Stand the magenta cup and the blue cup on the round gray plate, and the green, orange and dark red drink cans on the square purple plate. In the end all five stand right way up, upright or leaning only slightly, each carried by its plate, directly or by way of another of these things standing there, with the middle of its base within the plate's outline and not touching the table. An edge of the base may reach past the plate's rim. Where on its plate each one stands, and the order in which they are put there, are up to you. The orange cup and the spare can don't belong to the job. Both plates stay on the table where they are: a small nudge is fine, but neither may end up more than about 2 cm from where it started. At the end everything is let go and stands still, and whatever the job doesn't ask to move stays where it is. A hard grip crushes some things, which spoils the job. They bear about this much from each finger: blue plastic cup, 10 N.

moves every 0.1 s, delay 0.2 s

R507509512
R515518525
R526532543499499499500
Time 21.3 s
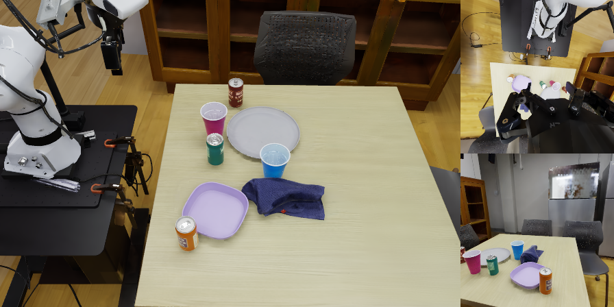C549 R441627429491598518491481598088e331571442

R535542555498500499500
R539548562497500499500
R540550564497500499500
R540549564497500499500
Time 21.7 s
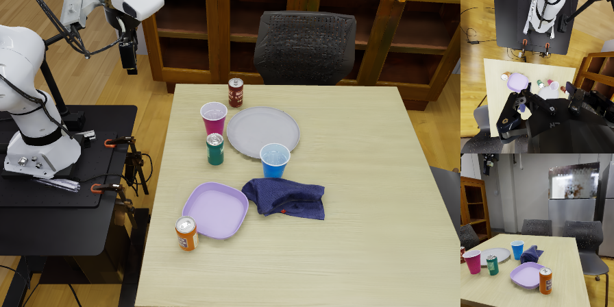C549 R447635440492598517488482598088e334569443

R540548563497501499500
R540548563497501499500
R541548563497501499500
R541548563498500499500
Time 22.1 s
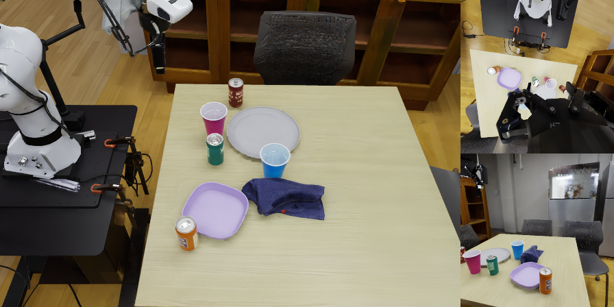C549 R458649459493599513486486598088e344566444

R542548563498500499500
R543547564498500499500
R545546565498500499500
R547546566498500499500
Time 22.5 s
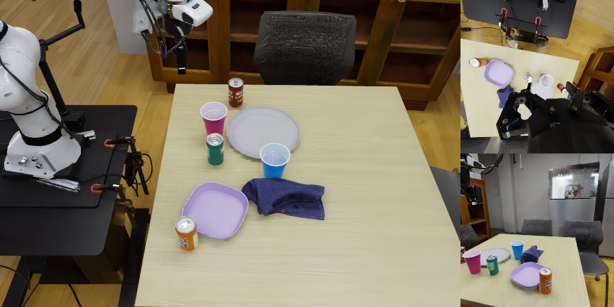C549 R468664477494599510484490598088e359563447

R548547566497500499500
R549547565496500498500
R549548565496500498500
R550549566496500498500
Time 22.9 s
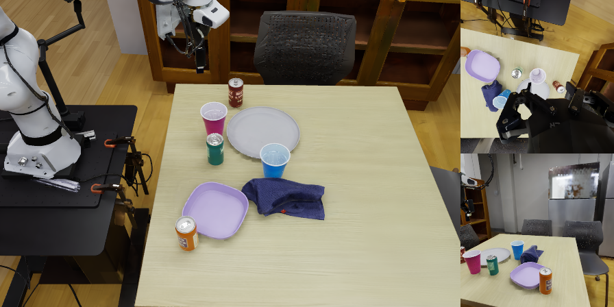C549 R477676493496600508482491598088e376563452

R550549566496500498500
R551549566496500498500
R551549566497500498500
R549553562497501498500
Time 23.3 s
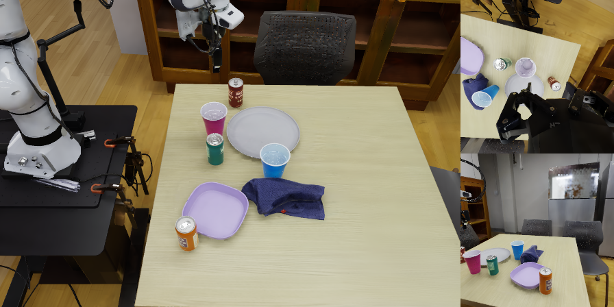C549 R489692514497600504480496598088e399570460

R547557558497501497500
R538557541497501497500
R529555526498501497500
R522537512498501497500
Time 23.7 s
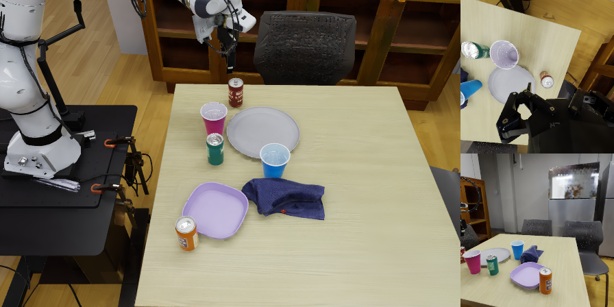C549 R499707531497600502479498598088e415582469

R517519505498501497500
R514504502498501497500
R512496502499501497500
R510495501498501497500
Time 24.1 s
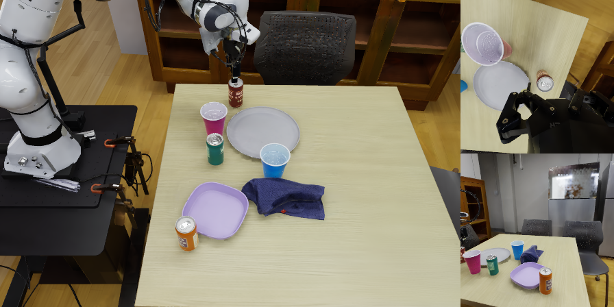C549 R503719536497600501479498598088e423591474

R508497500498501497500
R505498500
R502500500
hold
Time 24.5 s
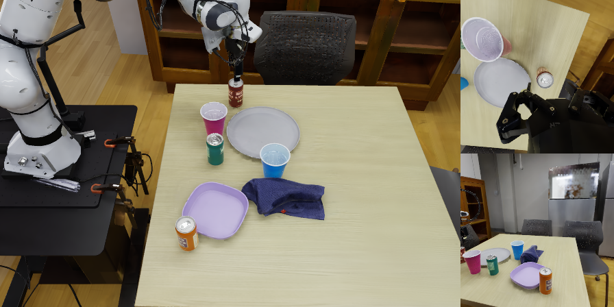C549 R505718536499600501479499598088e423592475

hold
hold
hold
hold
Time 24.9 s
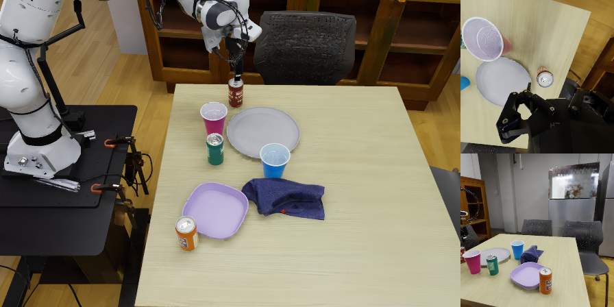C549 R505718536500600500480500598088e423592476

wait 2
R501513500
R503525499
R504538499
R505546500
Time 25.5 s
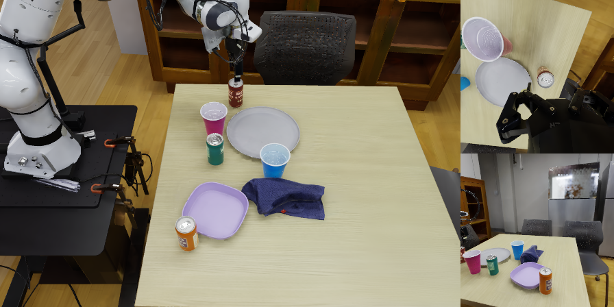C549 R505719536500600499480501598088e423593476

R505544501
R504538503
R504523503
R504510503
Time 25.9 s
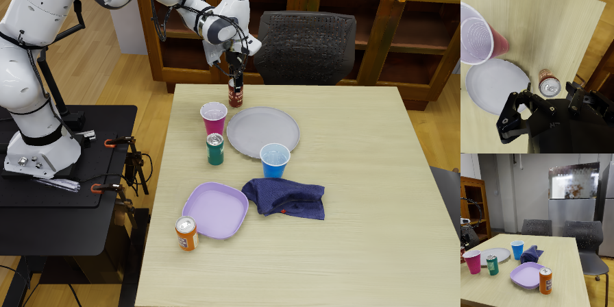C549 R505730535499600499480501598088e427598477

R504501503
R504497502
R503497502501500499460
R501499501500500500460
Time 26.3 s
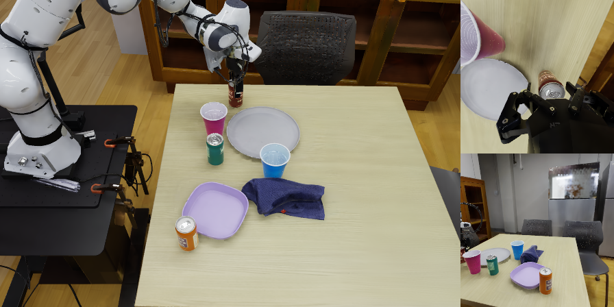C549 R506737535499600500480500598088e429602479

R500500500500500500460
R499500499500500500460
R499499499500500500467
R499498499500500500472
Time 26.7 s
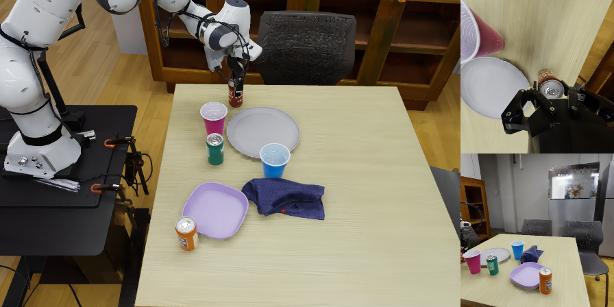C549 R506736536500600500480500598061e429602479

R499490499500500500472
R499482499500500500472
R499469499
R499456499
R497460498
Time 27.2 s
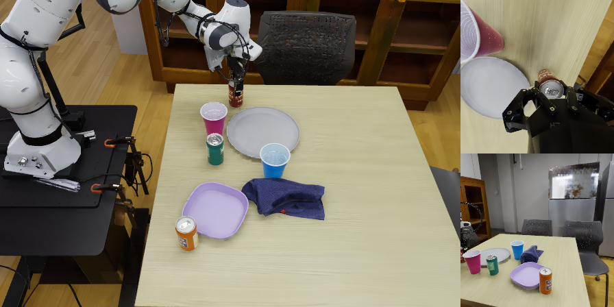C549 R507735536500600500480500598058e429601479

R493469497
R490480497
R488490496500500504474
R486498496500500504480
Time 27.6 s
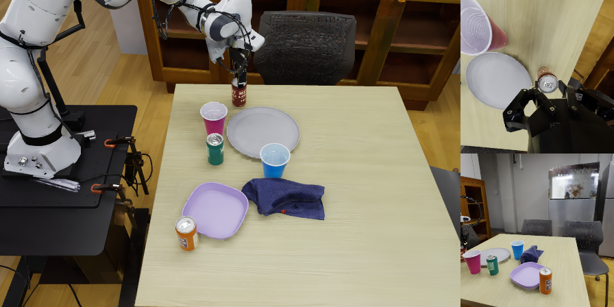C549 R510726536503600500480500598053e427598478

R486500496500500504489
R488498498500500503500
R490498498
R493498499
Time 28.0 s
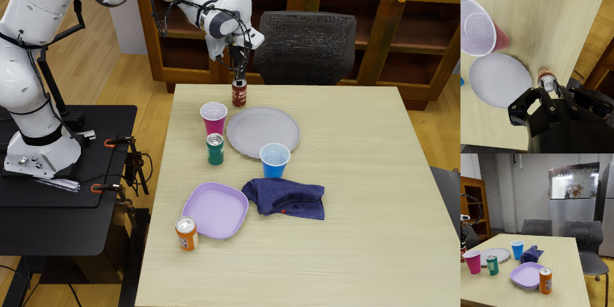C549 R508725536502600499480501598029e426597477

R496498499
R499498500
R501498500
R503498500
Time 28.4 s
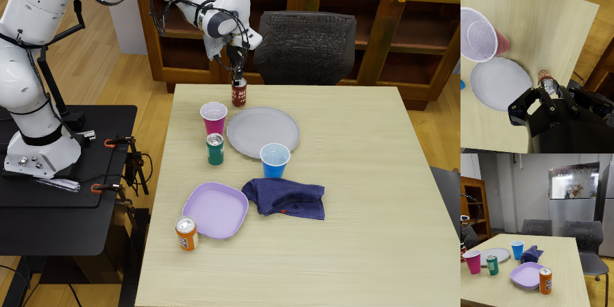C549 R506725535500600499480501598029e425596477

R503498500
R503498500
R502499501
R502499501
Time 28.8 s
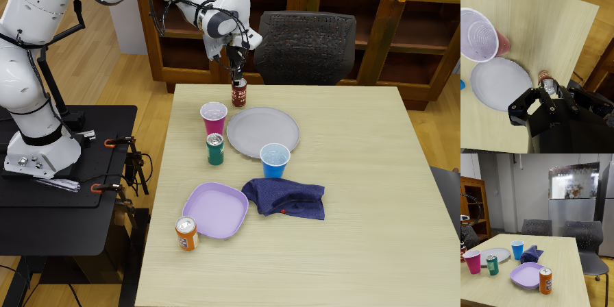C549 R506725535500600499480500598029e425595477

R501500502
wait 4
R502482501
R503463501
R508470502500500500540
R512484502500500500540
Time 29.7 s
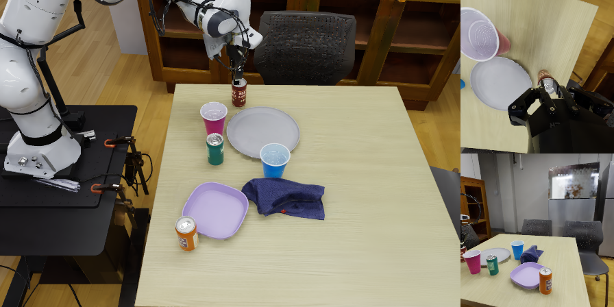C549 R506723536500600500480500598029e425595476

R510498501500500501540
R507507500500500501540
R505509501500500501535
R505508502500500501526
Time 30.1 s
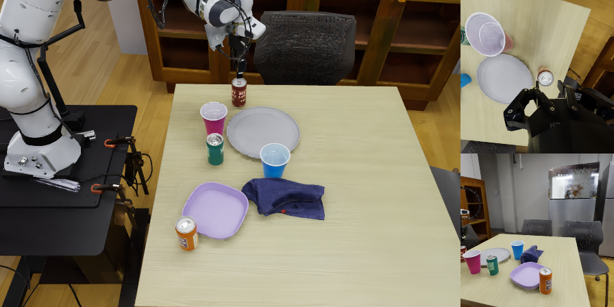C549 R508716536500600500480500598058e423592476

R505507503500500500516
R505507503500500500506
R504506503
R503505502
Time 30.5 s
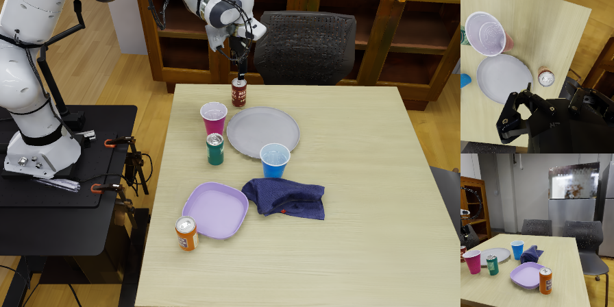C549 R509717536500600500480500598088e424593476

R502503501
hold
hold
hold
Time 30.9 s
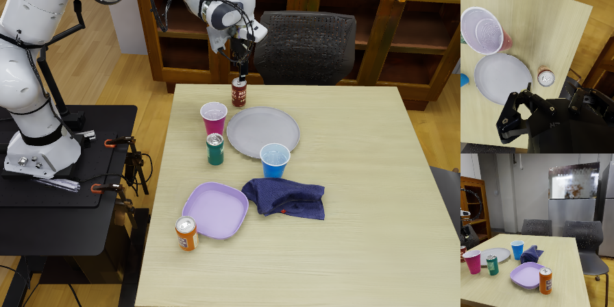C549 R509718536499600500480500598088e425595476

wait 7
R499512499
R499524500
R499538500
R500548501
R503548501
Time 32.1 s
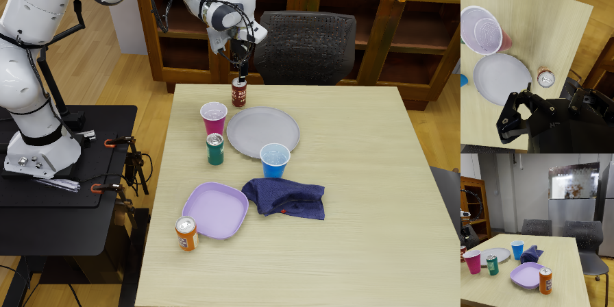C549 R509721536498600500480500598088e426596477

R506543501
R508529501500501497500
R510516501500501497500
R511506502500501496500
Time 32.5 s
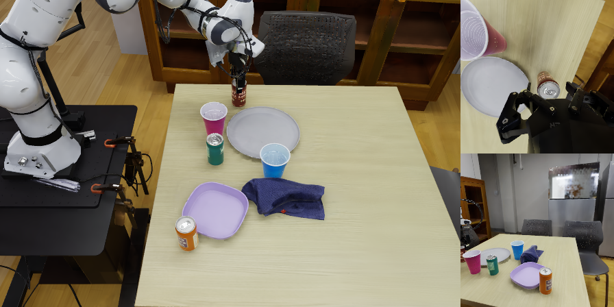C549 R507732536497600500479499598088e429601478

R511502502500501496500
R510502501500501496460
R509503500499501497460
R507504500499501497460
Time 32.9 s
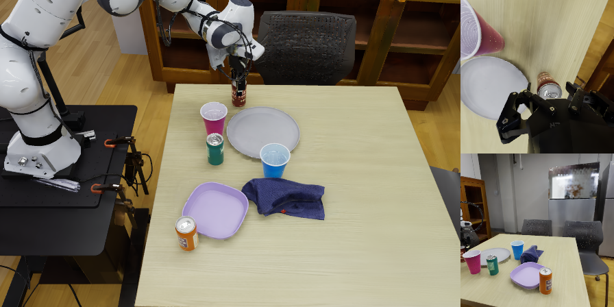C549 R507735536497600500480499598086e430603479

R505504500500501498460
R503502501500501499467
R501501500500501500472
R501493500500501500472
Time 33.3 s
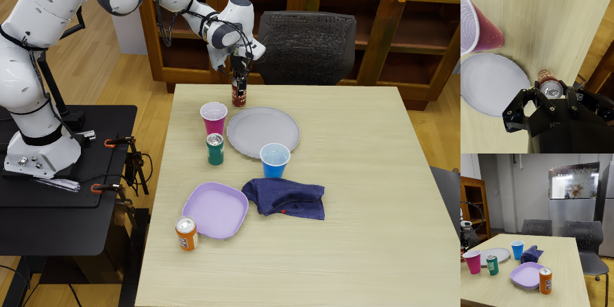C549 R509735536500600500479500598058e430603479

R500485500500500500472
R500471500
R500458500
R497460499
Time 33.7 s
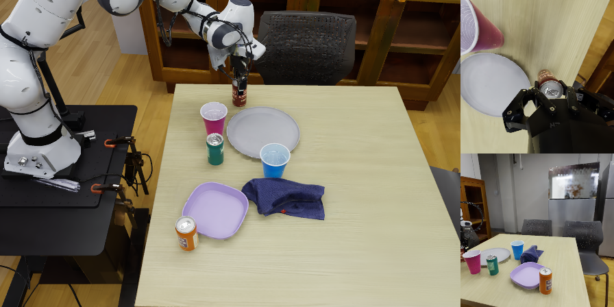C549 R510735536500600500480500598058e429603479

R494467497
R491477496
R489485496499500503490
R488488495499500503490
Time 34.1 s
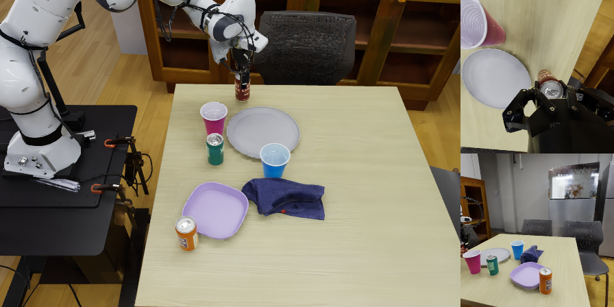C549 R512728537502600501480500598058e428601479

R488488496499500503490
R490488497
R491489498
R493493499
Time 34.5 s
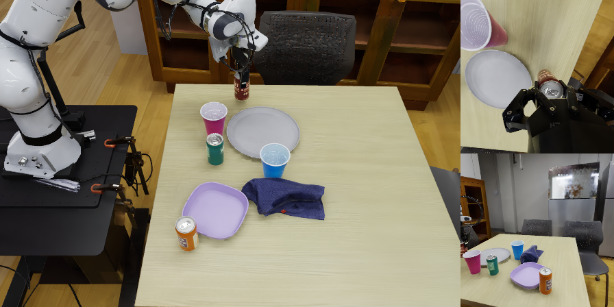C549 R511727537501600500480501598058e427600478

R495497499
R497501500
R500503500
R501503501
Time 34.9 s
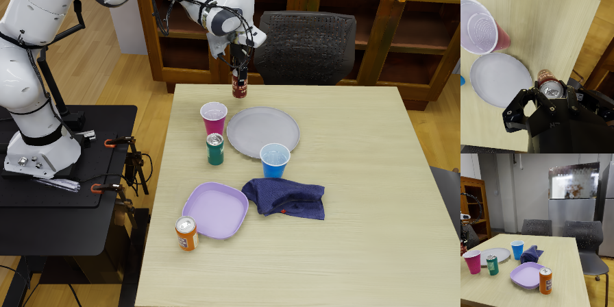C549 R509724536500600499480501598058e426597478

R503502501
R503501502
R503501502
R503501502
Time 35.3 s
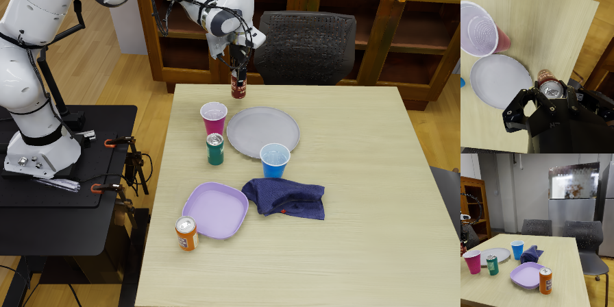C549 R509724536499600499480501598058e426597478

R503501502
R503501502
R503501502
R503483500
R503465498
R501442484
R496425470
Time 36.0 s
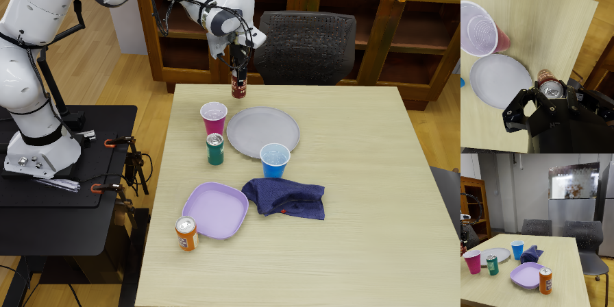C549 R509723536500600500481500598058e425596477

R491428445
R485439426
R480464411
R476483403
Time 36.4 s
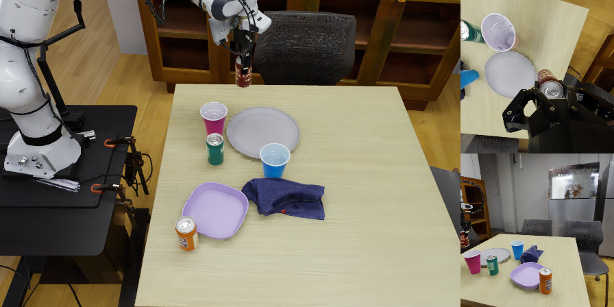C549 R512705529501600501481499598058e420588471

R475496402
R477500404
R480501406
R482500408
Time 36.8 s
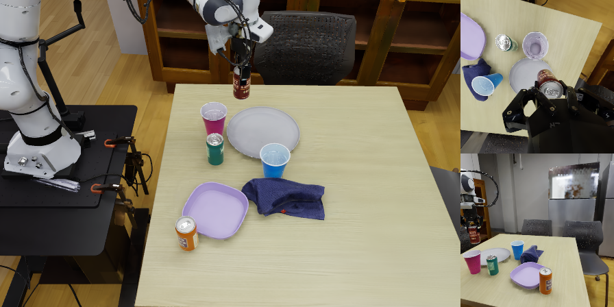C549 R510699502499600500481500598058e413578461

R483499409
R484498410
R484498411
R485497412
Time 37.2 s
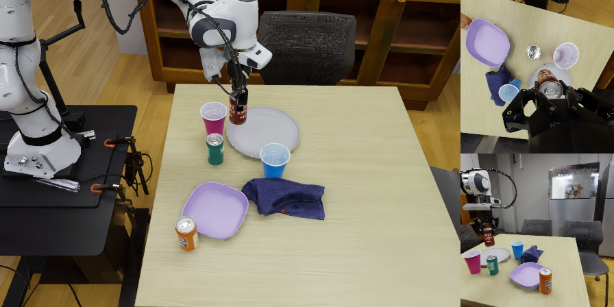C549 R507701474498600500481500598058e408574453

R486498412
R487498413
R488502413
R489506414
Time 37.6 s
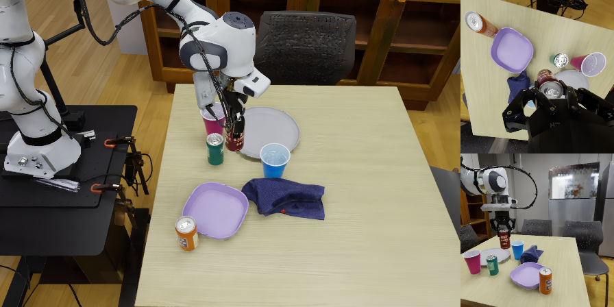C549 R504701449498600500481500598058e405572447

R490521420
R492536426
R495557444
R499572459
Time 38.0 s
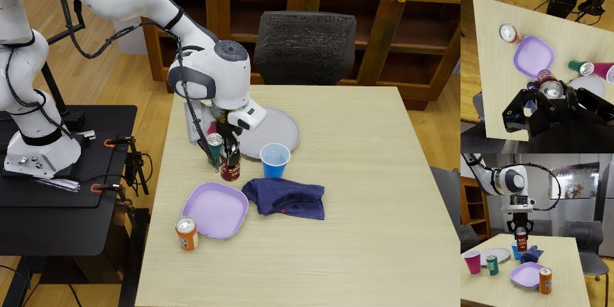C549 R500704419499600500481499598058e405573440

R502573477
R504568488
R507551494
R510535496
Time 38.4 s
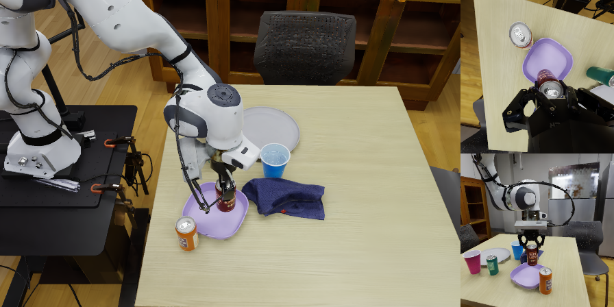C549 R497722407499600501481499598058e414579434

R510520496
R510510497
R509505497
R507504498
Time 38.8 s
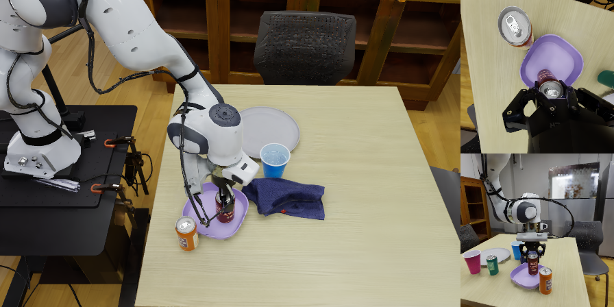C549 R497733406498600500481499598058e421585433

R506504498
R506504498
R505504498
R505504498
R505504498500499499519
R505504498500499499519
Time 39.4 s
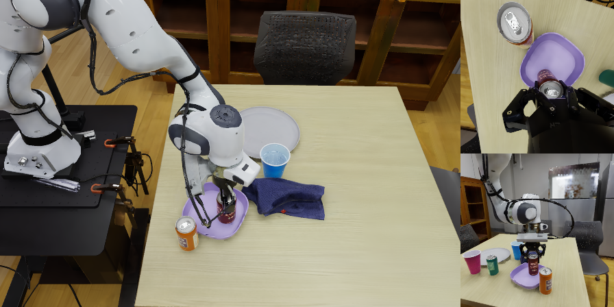C549 R498734406499600500481499598058e422586433

R505504498500499499519
R503504498500499499511
R501504499
R499503500
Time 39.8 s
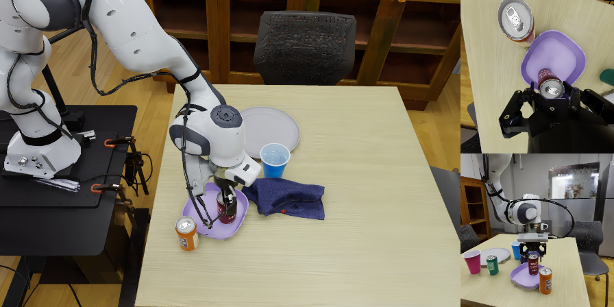C549 R499734406500600500480500598075e422586433

hold
hold
hold
hold
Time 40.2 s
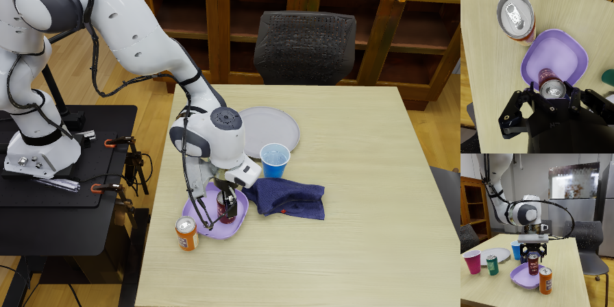C549 R499735406500600500480500598077e423587432

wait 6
R499484500
R499469500
R489450493500499501511
R477436487500497502511
R455445475500493502508
R437460464499489502500
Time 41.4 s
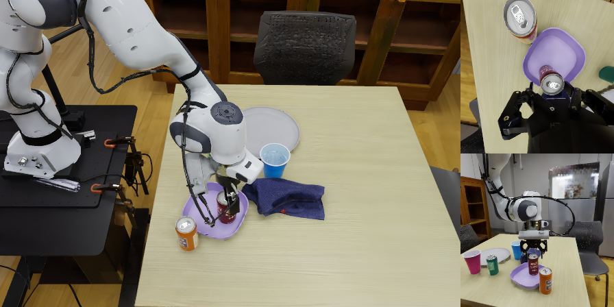C549 R501729405502600500479500598084e419584432

R424480459499487503500
R421495459499487504500
R432500466499489503500
R444501473498490501500
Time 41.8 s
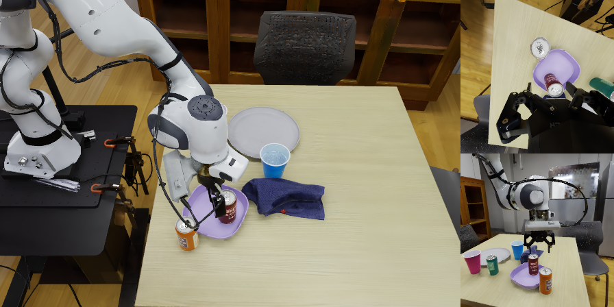C549 R491718396502600501472500596088e409576431

R464499485498493501500
R478497495498496501500
R489496501498497500500
R493495502
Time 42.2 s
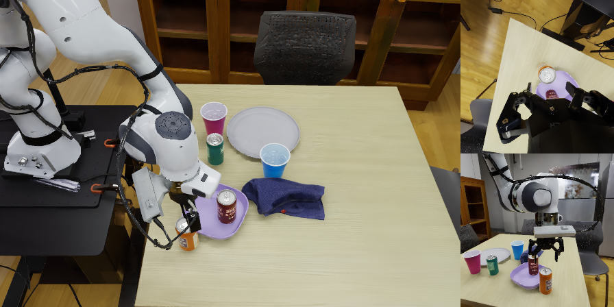C549 R474719385500600502463499593088e402573428

R493496501
R493496501
R494496501
R496497501
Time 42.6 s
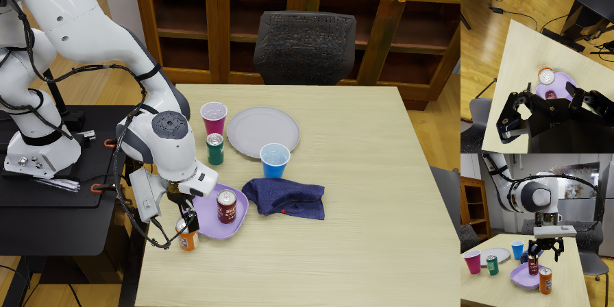C549 R473719385500600501461499592088e401572429

R497498500
hold
hold
hold
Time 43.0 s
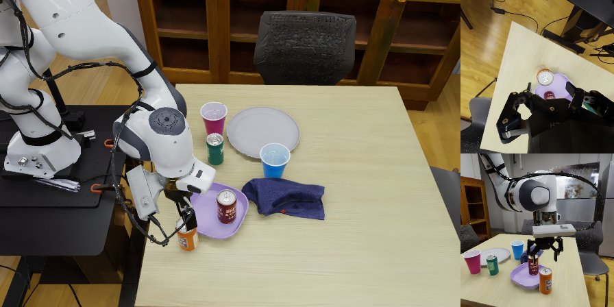C549 R471718386500600500460500592088e400572429

R501501499
R502501500
R502501500
R502501499
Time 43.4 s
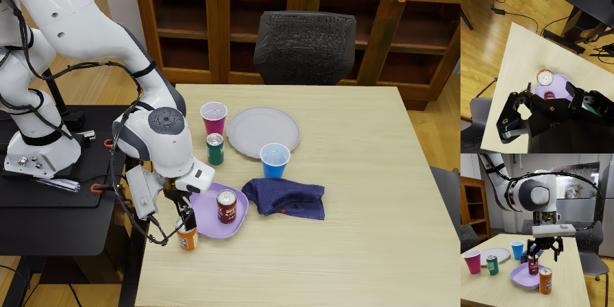C549 R471717385500600500460500592088e399571430

R501501499
R501501499
R501501499
R501514498
R501527498
R501541498
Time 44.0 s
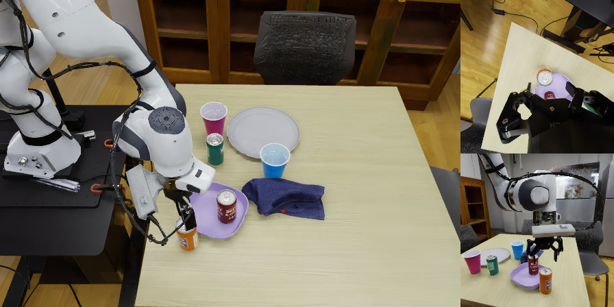C549 R471717386500600500461500592088e400572429

R501551499
R501550500
R503545500
R506531500
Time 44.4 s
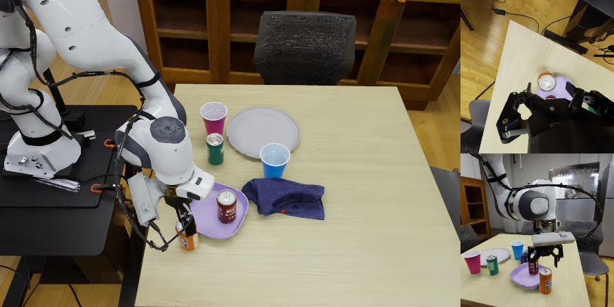C549 R471725385500600498461502592088e404574428

R508518500
R508509500
R507504500503500499500
R506503500503500499460
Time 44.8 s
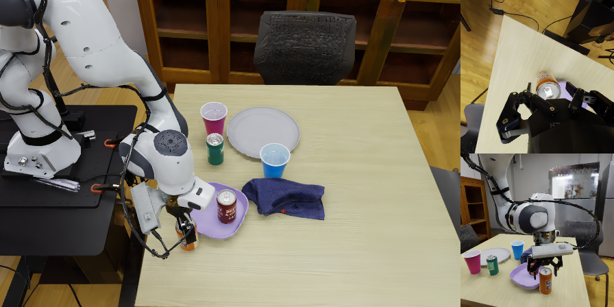C549 R470735385499600498461502592088e411580425

R505503501503500499460
R503504501503500500460
R501504501502499501460
R500503501501499501467
